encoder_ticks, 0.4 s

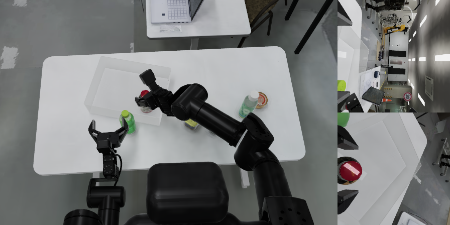R joints -58 -8 71 -64 -67 39 -17, 602 99 137, 58 44 -69, 61 -79 0, 75. L joints 18 1 0 -100 2 -13 5, 487 240 178, 100 5 7, 5 -100 1, 107. Camera -20 37 1243, 43 -3 -90, -4 -100 1
1383,1956,2854,1322,1282,2496,1854,75,2255,2064,2046,905,2068,1903,2107,107

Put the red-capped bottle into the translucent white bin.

1367,1835,2805,1092,1141,2601,1715,76,2255,2064,2046,905,2068,1903,2107,107
